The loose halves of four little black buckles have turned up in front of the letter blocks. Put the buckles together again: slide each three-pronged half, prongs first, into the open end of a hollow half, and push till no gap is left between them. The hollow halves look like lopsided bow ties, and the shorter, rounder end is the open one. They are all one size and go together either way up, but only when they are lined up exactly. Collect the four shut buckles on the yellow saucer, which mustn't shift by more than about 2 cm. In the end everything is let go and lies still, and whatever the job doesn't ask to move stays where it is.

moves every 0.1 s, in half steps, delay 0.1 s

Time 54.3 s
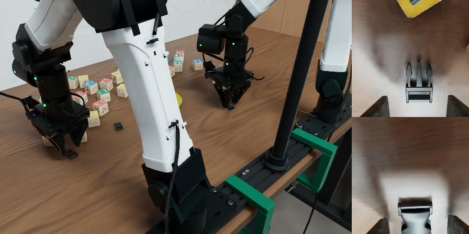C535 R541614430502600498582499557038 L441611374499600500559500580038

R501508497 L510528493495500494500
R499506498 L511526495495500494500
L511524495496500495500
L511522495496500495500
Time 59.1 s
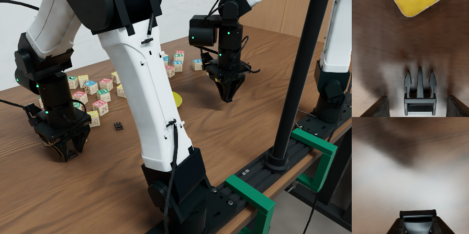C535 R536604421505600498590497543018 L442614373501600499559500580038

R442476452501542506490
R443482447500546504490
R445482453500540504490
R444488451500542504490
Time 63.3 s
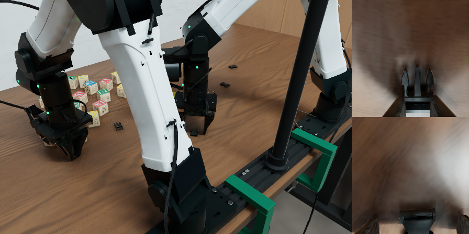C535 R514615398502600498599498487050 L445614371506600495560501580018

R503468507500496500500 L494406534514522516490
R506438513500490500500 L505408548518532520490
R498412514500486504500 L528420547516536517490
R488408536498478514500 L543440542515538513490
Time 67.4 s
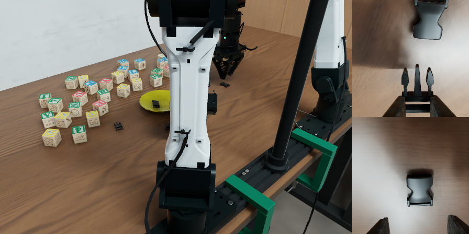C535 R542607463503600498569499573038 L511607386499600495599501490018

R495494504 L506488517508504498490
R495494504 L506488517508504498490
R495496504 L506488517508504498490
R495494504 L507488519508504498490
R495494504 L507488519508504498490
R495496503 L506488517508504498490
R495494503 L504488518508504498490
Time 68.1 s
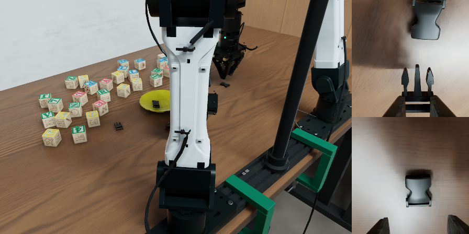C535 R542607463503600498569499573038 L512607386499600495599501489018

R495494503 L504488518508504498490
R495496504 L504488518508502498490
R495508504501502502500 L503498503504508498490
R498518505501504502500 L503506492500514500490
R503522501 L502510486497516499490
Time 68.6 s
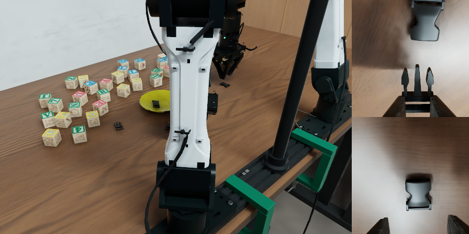C535 R541607464502600499569499573038 L512607386499600495599501487018

R508526494497506499500 L503514492500512500490
R511528491495504498500 L501516502504508498490
R510526489494504496500 L502514504502506499490
R510524489495504498500 L501514502
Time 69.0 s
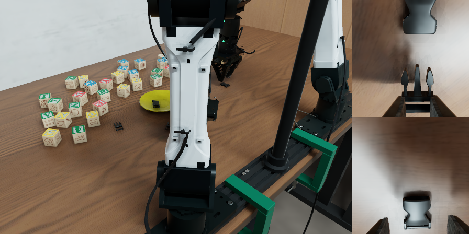C535 R541611465501600500569499572038 L512610384499600494598500483018

R508522490 L502514504
R508520488 L502512504
R508518488495504498500 L502510504
R508518488495504498500 L502510504
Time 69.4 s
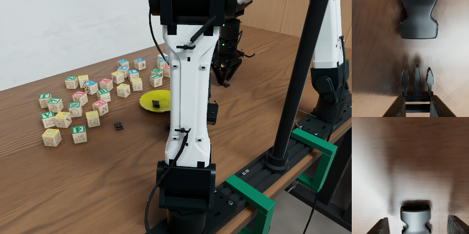C535 R541613465501600500569499572038 L512612384499600494598500482018

R508516488 L502510504
R508516488 L502508504
R508512488 L502504504
R508510488 L502502504
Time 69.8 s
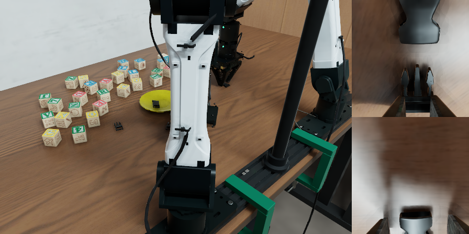C535 R541614465501600500569499572038 L512614384498600494598500482018

R508508488 L501500506
R508508488 L501500506
R506508489 L501500506
R505504491 L501500506
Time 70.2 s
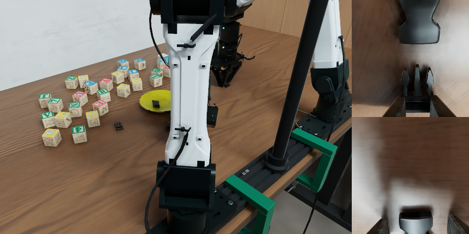C535 R542615465502600499569499572038 L512614383498600494598500482018

R503504492 L501500506
R503504492 L503500505
R503504492 L503500505
R503504492 L503500505
R503504492 L503500505
R503504492 L503500505
R503504492 L502500504
R504504494 L502500504
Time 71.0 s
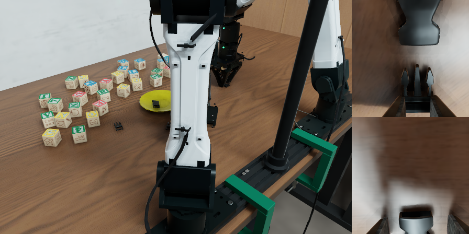C535 R542615464502600499570500571038 L512614384498600494598500481018

R503504492
R503504492
R504504494 L507500506503500497490
R504504494 L511500510506500493490
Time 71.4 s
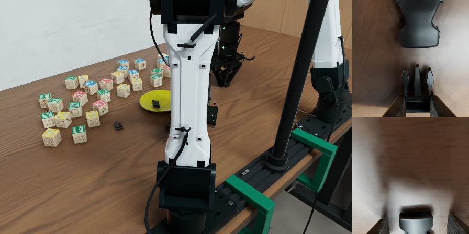C535 R542615465502600499571500571038 L512614384498600495598500481018

R504504494 L510500513506500493490
R504504494 L509500509504500494490
R503504492 L509500509505500496490
R504504494 L509498514506500495490
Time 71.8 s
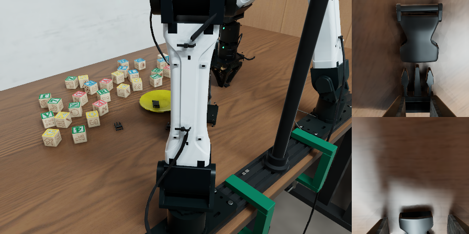C535 R542615465502600499571500571038 L512614386499600498598501481018

R504504494 L510498517508498494490
R504504494 L509498520508500494490
R504504494 L508498512506500495490
R504504494 L509498514506500495490
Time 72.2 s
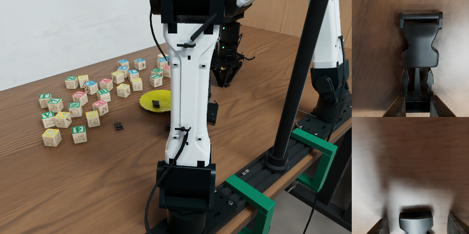C535 R542615465502600499571500571038 L512614388500600501598501481018

R504504494499498498463 L508498518508498494490
R504504494499498498463 L509498520509498496490
R501504493497498499483 L508498507505498496490
R501504493497498499483 L507498501
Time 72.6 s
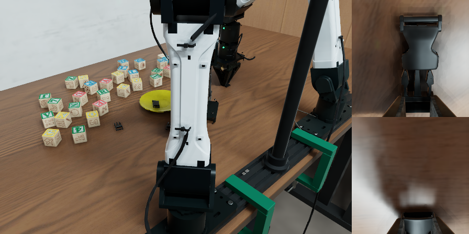C535 R542615464502600499571500571018 L513614391500600506598501481018

R501504493497498499483 L505498497
R501504493 L505498496
R501504493 L505500496
R501504493 L505500496
R503504492 L505498496
R501504493 L505498496
R501504493 L505498496
R501504493 L505500496
R503504492 L505498496
R501504493 L505500496
R501504493 L505500496
R501504493 L503494497
R501504493 L499488498
R502504495 L500490500
R501504493 L500490500
R501504493 L503490501500500496534
R501504493 L502490499500500496534
R501504493 L502490499500500496524
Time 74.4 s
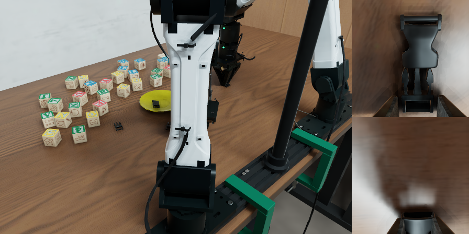C535 R542615464502600499571500571018 L513614392500600507598501480038

R502504495 L503490501
R502504495 L501490502
R502504495 L501490502
R502504495 L501476502
R502504495 L501464502
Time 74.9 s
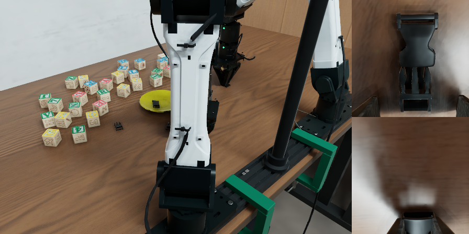C535 R542615464502600499571500571018 L513614391501600505598500480050

R502504495 L504458522499498498531
R502504495 L507454548500498500531
R502504495 L509460562499498503515
R502504495 L507474554493498503500
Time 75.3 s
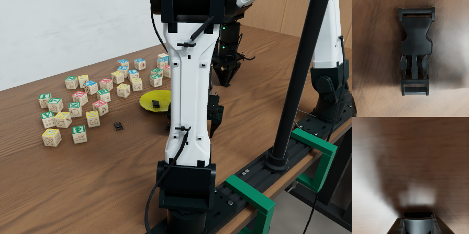C535 R542615464502600499571500571018 L513610392500600501598500480080

R502504495 L506482537
R502504495 L502484528501452502500
R502504495 L501484517503408503500
R502504495 L500486513503372503500
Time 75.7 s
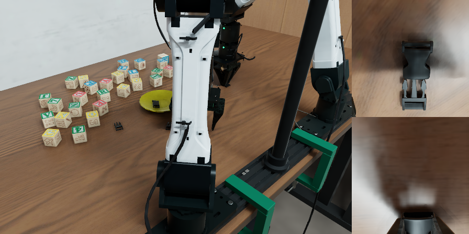C535 R542615464502600499571500571018 L514609397500600497599500488081

R502504495 L500486513503354503500
R502504495 L499486512503346503500
R502504495 L499486512502342504500
R502504495 L498486510502340504500
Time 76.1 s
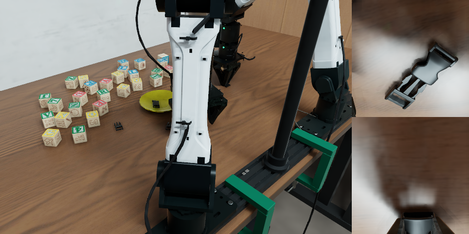C535 R542615464502600499571500571018 L514609397501600497585501552081

R502504495 L497486512503338503500
R502504495 L497494512503382503500
R502504495 L497502512503426503500
R502504495 L496510511503462501500
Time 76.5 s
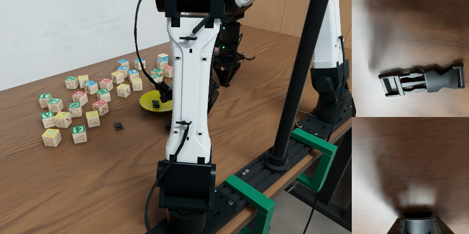C535 R542615464502600499571500571018 L515609397501600497534502594081

R502504495 L497514508501480502500
R502504495 L496512500499488503500
R502504495 L496512495499490503500
R502504495 L496514495499492503500
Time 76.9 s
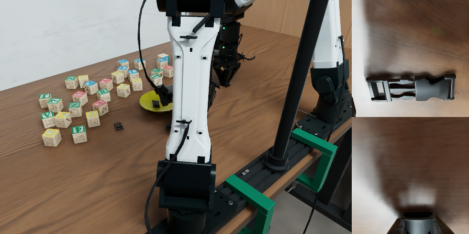C535 R542615464502600499571500571018 L515611398502600499525500597081

R502504495 L495514494496494502500
R502504495 L495514494496496502500
R502504495 L495510494
R502504495 L496508495
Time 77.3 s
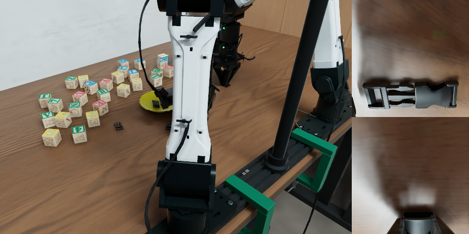C535 R542615464502600499571500571018 L515613398502600499524500597081

R502504495 L496506495
R502504495 L496504495
R502504495 L495504494
R502504495 L496504495
R502504495 L496502495
R502504495 L496502495
R502504495 L496502495
R502504495 L496502495
R502504495 L494502496
R502504495 L496502495
R502504495 L496502495
R502504495 L496502495
R502504495 L496502495
R502504495 L495502498
R502504495 L495500498
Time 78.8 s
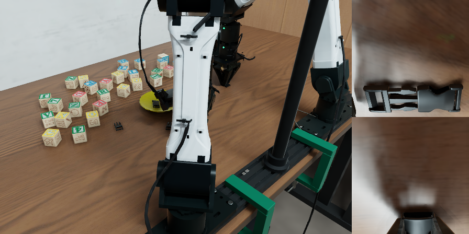C535 R542615464502600499571500571018 L515613398501600499524501597081

R502504495 L495500498
R502504495 L494504496
R502504495 L493506494499500503500
R502504495 L493508494499500503495
R502504495 L493506499499500503495
R502504495 L493502499499500503490
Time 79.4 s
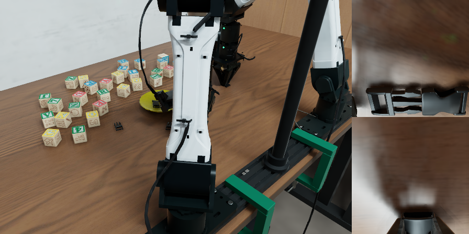C535 R542615464502600499571500571018 L515614397501600498524501597078

R502504495 L493502499499500503490
R502504495 L493502499499500503490
R502504495 L493502499499500503495
R502504495 L493500499
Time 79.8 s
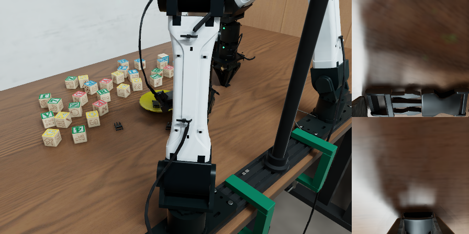C535 R542615464502600499571500571018 L515614397501600498524501597065

R502504495 L493500499
R502504495 L493502499
R502504495 L495502498
R502504495 L495502498499500503495
R502504495 L495500498499500503495
R502504495 L493500499499500503493
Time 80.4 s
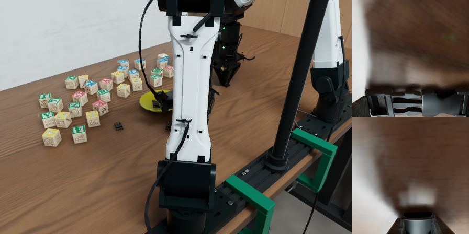C535 R542615464502600499571500571018 L515614397501600499524501597061

R502504495 L493500499499500503495
R502504495 L495502498
R502504495 L495502498
R502504495 L495500498
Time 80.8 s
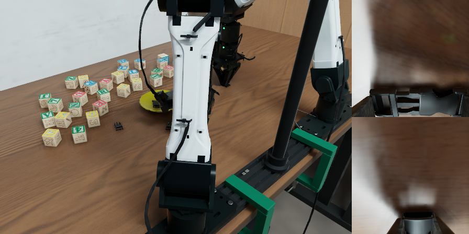C535 R542615464502600499571500571018 L515614397501600499524501597056

R502504495 L495500498
R502504495 L495500498499500503495
R502504495 L495500498499500503495
R502504495 L493502499499500503492
R501504493 L495500498499500503494
R502504495 L495500498
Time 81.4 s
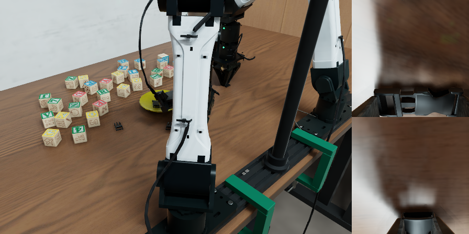C535 R542615464502600499571500571018 L515614397501600499524501597049

R502504495 L497500499
R502504495 L497500499
R502504495
R502504495 L497500499500500500495
R502504495 L497500499500500500495
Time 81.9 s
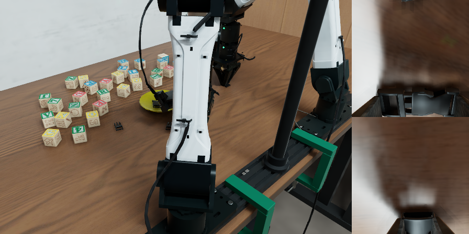C535 R542615464502600499571500571018 L514614397501600499524501597047

R502504495 L499500498500500500490
R502504495 L499500498500500500490
R502504495 L499500498500500500490
R502504495 L499500498500500500495
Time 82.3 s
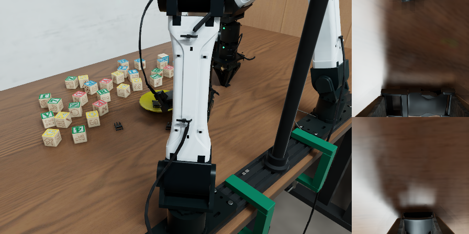C535 R542615464502600499571500571018 L514614397501600499524501597042

R502504495 L499500498500500500495
R502504495 L499500498500500500495
R502504495 L499500498500500500505
R502504495
R502504495
R502504495
R502504495
R502504495
R502504495
R502504495
R502504495
R502504495
R502504495
R502504495
R502504495 L498458501
R502504495 L495414504498496501500
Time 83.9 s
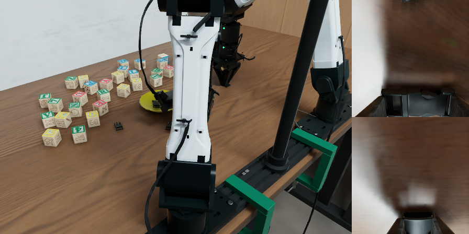C535 R542615464502600499571500571018 L514614397501600498524502597042

R502504495 L483406543506492499500
R502504495 L472410601522490499500
R502504495 L464432603520488500500
R502504495 L459458594511490499500
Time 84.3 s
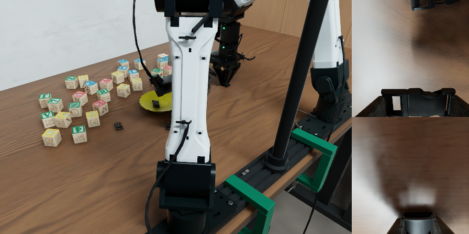C535 R542615464502600499571500571018 L511603400500600495520504598042

R502504495 L456478591506492499500
R502504495 L454484592506492499500
R502504495 L455486593506492499500
R502504495 L455488593507492501500
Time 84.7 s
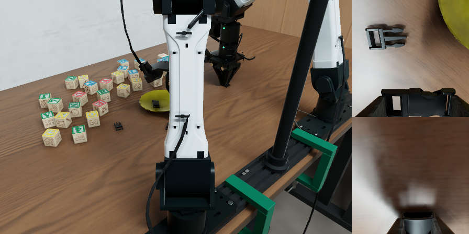C535 R542615464502600499571500571018 L504601411501600495514504599042

R502504495 L455492593509492500500
R502504495 L456504586507492501500
R502504495 L461512578506492499500
R502504495 L467514566506494499500
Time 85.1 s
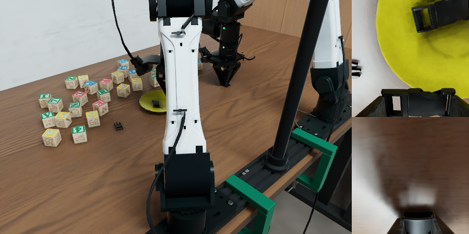C535 R542615464502600499571500571018 L497602424501600496508504600042

R502504495 L472510555506494499500
R502504495 L483500543506496499500
R502504495 L489504534506498499500
R502504495 L493508528506498499500
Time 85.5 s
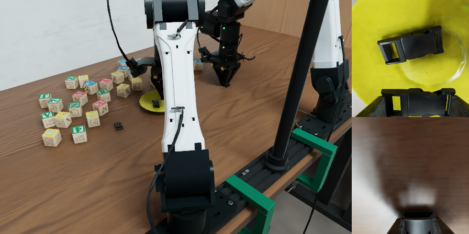C535 R542615464502600499571500571018 L493606429501600496506504600042

R502504495 L494512525506498499500
R502504495 L494514525506498499500
R502504495 L494514520
R502504495 L494518516
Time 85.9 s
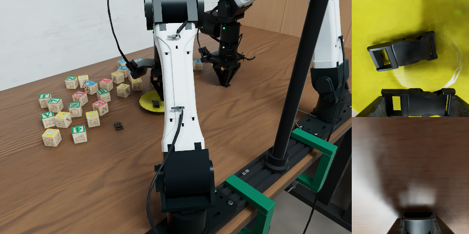C535 R542615464502600499571500571018 L493608430501600497505503600042

R502504495 L495520513502496499500
R502504495 L496518511
R502504495 L497514508
R502504495 L498510510
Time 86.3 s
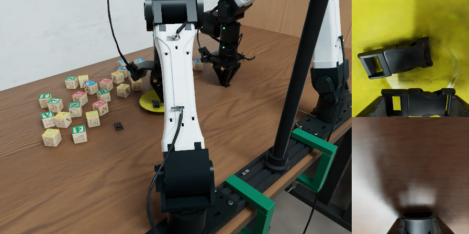C535 R542615464502600499571500571018 L493609431501600497505503600042

R502504495 L496508511
R502504495 L496508511
R502504495 L496508511
R502504495 L496506511
R502504495 L496506511
R502504495 L496506511
R502504495 L496506511
R502504495 L496506511
R502504495 L496504511
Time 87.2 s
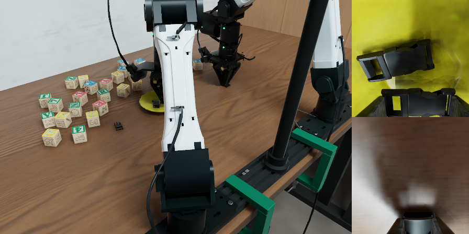C535 R542615464502600499571500571018 L493610431501600497505503600042

R502504495 L498498510
R502504495 L501494511
R502504495 L501492511
R502504495 L501492511
R502504495 L501492511504500500514
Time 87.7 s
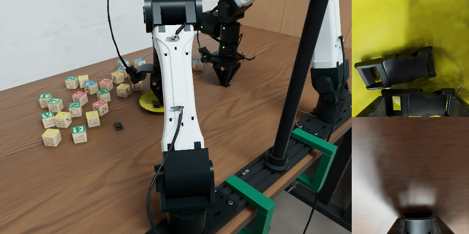C535 R542615464502600499571500571018 L492612431501600496504504600042

R502504495 L501492511504500500514
R502504495 L501492511504500500508
R502504495 L502492508
R502504495 L502492508
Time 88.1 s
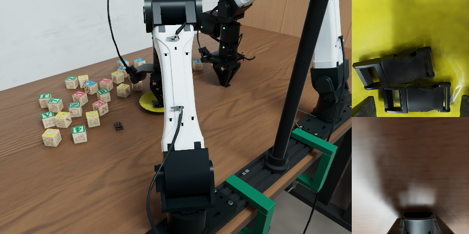C535 R542615464502600499571500571018 L492612431501600496504504600055

R502504495 L502492508
R502504495 L502492508
R502504495 L502492508
R502504495 L502492508
R502504495 L502492508
R502504495 L497462503504506500500
R502504495 L494434501504512500500
R502504495 L493430499504514500500
R500474491499494498490 L484436494506522499500
R499444487499488498490 L478442486509530500500
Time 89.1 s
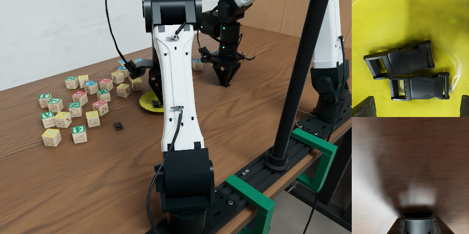C535 R542615464502600498571500571018 L492608430501600495507505600055

R493416490501484502490 L472446478509536500500
R474418514511486510490 L481456478506530499500
R448414506519476518490 L483468468502532499483
R438420480518468516490 L482478460500536500483
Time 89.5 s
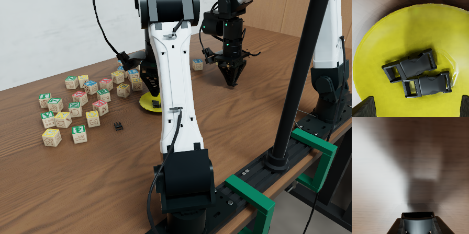C535 R546611459508599491568501573018 L487602429501600498519502598050

R440424460516462515490 L477480455500540500491
R439434453516462515490 L472476458502542499500
R441444448514462516490 L471476461504542500500
R446454441512464512490 L473478460504544500500
